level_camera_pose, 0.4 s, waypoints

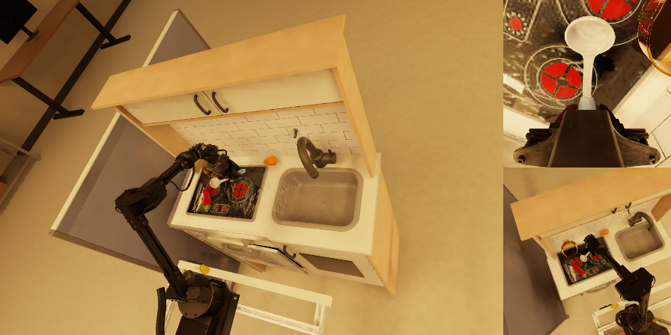R -411 692 517, 17 99 4, -23 0 97, 19. Camera 744, -38 74 55, 89 46 0
R397673379517599504477500597019

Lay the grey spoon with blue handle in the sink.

R421673365516599495522501597006
